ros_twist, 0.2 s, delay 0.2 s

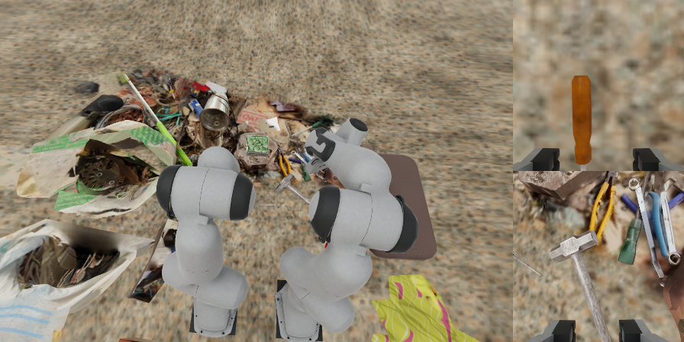R 476 -226 199, -8 25 -97, 53 -81 -25, 28. L 389 142 69, -2 0 -100, 100 3 -2, 48. Camera -118 13 1224, 48 2 -88, 7 -100 1

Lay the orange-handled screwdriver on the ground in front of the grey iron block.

right_twist: {linear: {x: 0.000, y: 0.000, z: 0.000}, angular: {x: 0.00, y: 0.00, z: 0.00}}
right_gripper: {position: 0.028}
left_twist: {linear: {x: -0.010, y: 0.000, z: -0.027}, angular: {x: 0.00, y: 0.00, z: 0.00}}
left_gripper: {position: 0.048}
